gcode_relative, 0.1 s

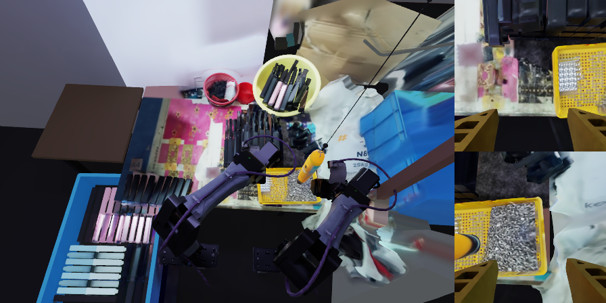R 256 -308 146, 57 7 -82, 4 -100 -5, 57. L 269 -29 167, 36 1 -93, 3 -100 1, 58. Camera -86 27 1003, 47 3 -88, 6 -100 0

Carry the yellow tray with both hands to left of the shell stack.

T1 G91 G1 X3.6 Y-2.0 Z-9.0 A-0.2 B1.0 C0.0 S54.4
T2 G91 G1 X-0.4 Y-8.5 Z-10.6 A0.0 B0.4 C0.3 S54.6
